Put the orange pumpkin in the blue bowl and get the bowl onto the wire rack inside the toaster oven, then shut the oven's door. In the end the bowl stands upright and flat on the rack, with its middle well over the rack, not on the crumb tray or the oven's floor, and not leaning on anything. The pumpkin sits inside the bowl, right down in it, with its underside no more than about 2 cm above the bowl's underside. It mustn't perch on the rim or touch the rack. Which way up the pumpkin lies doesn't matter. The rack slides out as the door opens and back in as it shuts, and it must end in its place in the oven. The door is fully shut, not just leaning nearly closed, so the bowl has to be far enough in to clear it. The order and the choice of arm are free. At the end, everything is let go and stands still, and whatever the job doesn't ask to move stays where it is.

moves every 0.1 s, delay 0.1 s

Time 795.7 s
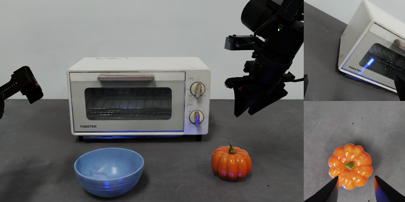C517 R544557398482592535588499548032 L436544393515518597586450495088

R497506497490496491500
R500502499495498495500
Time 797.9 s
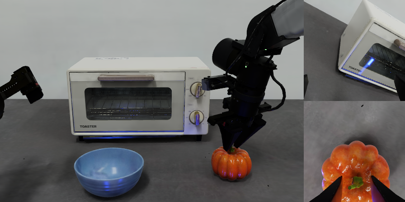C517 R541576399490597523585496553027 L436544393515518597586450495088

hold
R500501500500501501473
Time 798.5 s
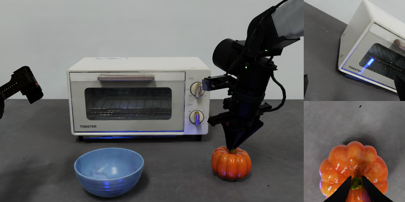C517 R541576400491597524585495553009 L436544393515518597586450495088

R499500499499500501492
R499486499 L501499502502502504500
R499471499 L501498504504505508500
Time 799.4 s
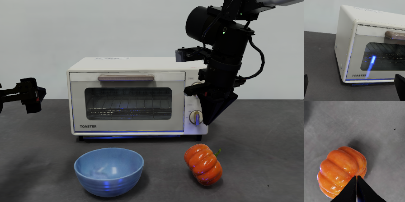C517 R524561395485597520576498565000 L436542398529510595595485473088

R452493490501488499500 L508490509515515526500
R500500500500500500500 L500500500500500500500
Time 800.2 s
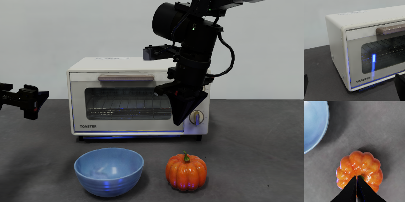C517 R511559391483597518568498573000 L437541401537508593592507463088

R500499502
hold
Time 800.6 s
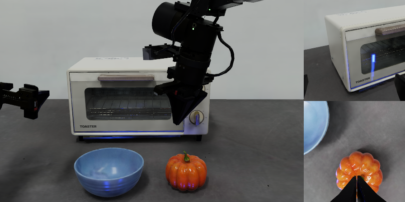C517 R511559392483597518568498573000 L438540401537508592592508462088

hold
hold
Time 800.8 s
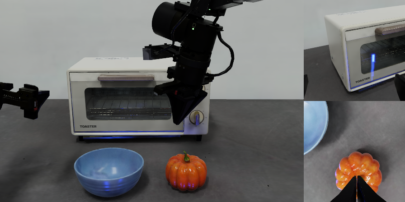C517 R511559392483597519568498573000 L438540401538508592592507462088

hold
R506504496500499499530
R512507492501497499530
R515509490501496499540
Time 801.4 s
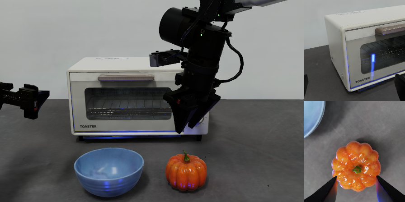C517 R516562389484597518566496575044 L438540401538508592592507462088

R513508491501496500536
R507505494501497501522
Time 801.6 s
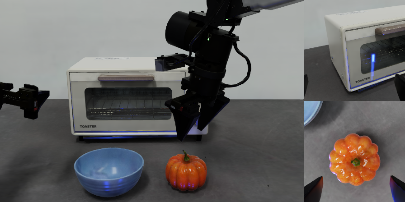C517 R519564387484597519564496577073 L438540401538508592592507462088

R502501498501498501507
hold
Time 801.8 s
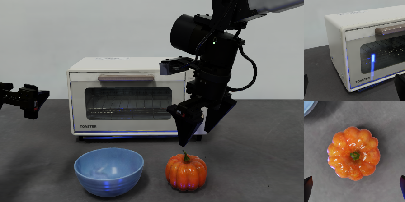C517 R520565386484597519563495578086 L438540401538508592592507462088

hold
hold
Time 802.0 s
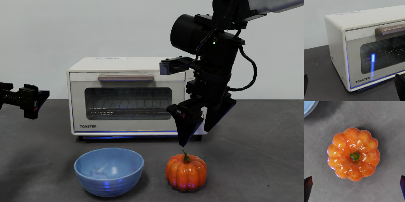C517 R520564387484597519563495578086 L438540401538508592592507462088

R497514502
R494529504
R492532505
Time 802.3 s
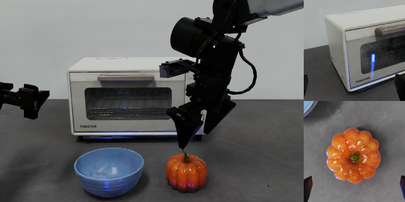C517 R520568387484597519562495578086 L438540401538508592592507462088

R492527505
R493523505
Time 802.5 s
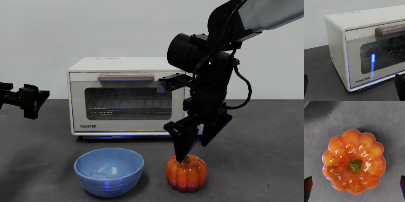C517 R518574388484597519562495578086 L438540401538508592592507462088

R494522504
R494521504
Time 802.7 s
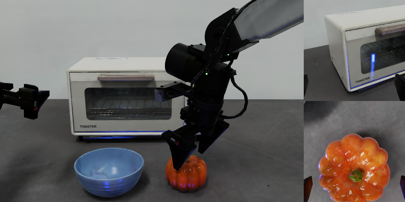C517 R517578388484597519562495578086 L438540401538508592592507462088

R494521504
R496513503
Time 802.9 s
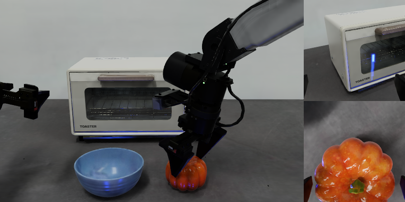C517 R517582389484597519562495578086 L438540401538508592592507462088

R498505501
hold
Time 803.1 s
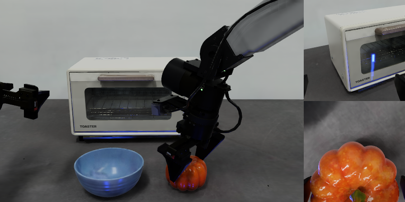C517 R516584390483597519562495578086 L438540401538508592592507462088

hold
hold
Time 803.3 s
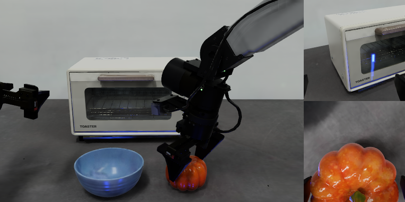C517 R516584390483597520562495578086 L438540401538508592592507462088

R500501499499500500460 L500500500500500500460
R500501499499500500460 L500500500500500500460
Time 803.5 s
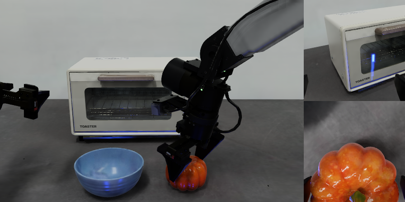C517 R516584390483597520562495578084 L438540401538508592592507462081

R500501499500500500460 L501500500500500500471
R500500500500500500460 L500500500500500500489
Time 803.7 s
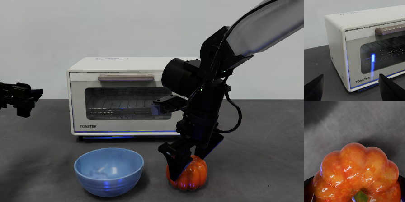C517 R516584390483597519562495578081 L438541401538508592592507462051

R500500500500500500460
hold
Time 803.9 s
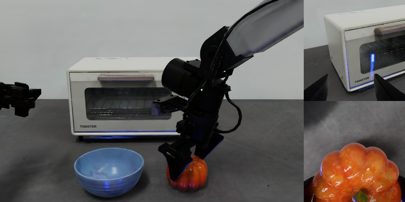C517 R516585390483597519562495578080 L438541401538508592592507462045

hold
hold
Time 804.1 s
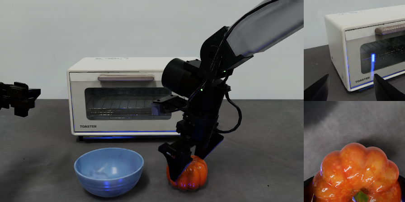C517 R516585390483597519562495578080 L438541401538508592592507462045

R499483500 L501499502502502503500
R499466500 L501499503504504507500
R485453498500497501490 L502497505508508514500
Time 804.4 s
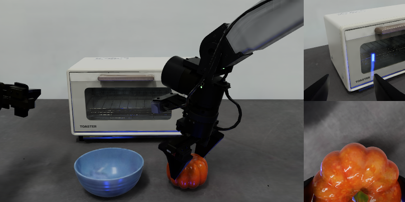C517 R516581390484597519562495578080 L438541401538508592592509461045

R472453495499495500490 L504495507511511519500
R457468493499492499490 L505493509513513522500
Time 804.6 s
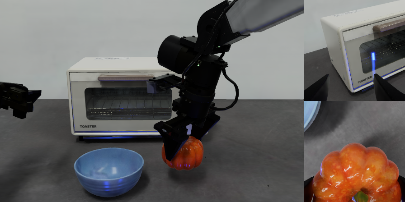C517 R512571390482596520560495580080 L438541403542508590588519457045

R450483492499491498490 L505492509514514524500
R445494492499491498490 L505494508515514525500
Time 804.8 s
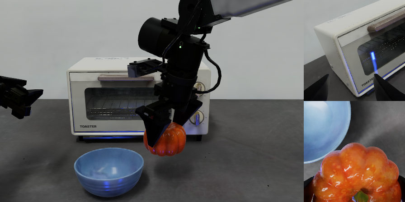C517 R502566389480596518555495583080 L438540405549508587581534452045

R443498494499491499490 L505495508514514525500
R452500496500493499490 L505496508514514524500
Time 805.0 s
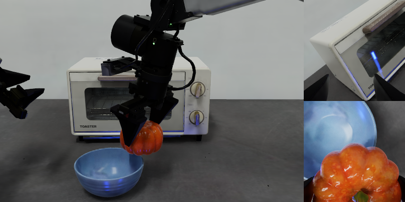C517 R490565387480597516549496587080 L439538407555509583570550449045

R462501497500494499490 L505497508513514524500
R481500498500497499490 L505499508512514524500
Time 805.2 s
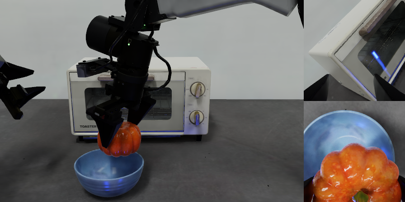C517 R481565387479597515545496589080 L440537409560511579556565448045

R495500499 L505500508512513524500
L505502507511514523500
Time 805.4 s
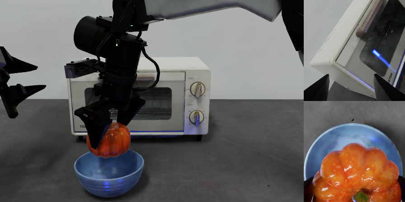C517 R478565386479597515543495590080 L440536411564515575541576450045

L505502506511514523500
L505502506511514523500
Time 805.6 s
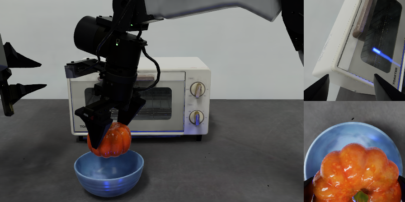C517 R478565386480597515543495590080 L440535413567519571524585454045

L506502506511514523500
L505503505511514523500
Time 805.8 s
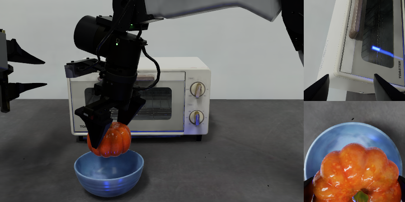C517 R478565386480597515543495590080 L441534415570525567507591459045

L504504505511514524500
L500505503509512520500
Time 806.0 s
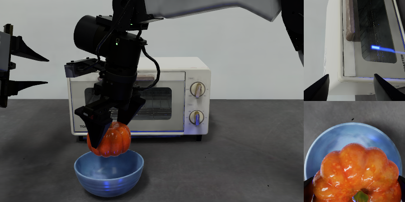C517 R478565386480597515543495590080 L442533417571531563489594466045

L497505500506510517500
L498505498503506509500
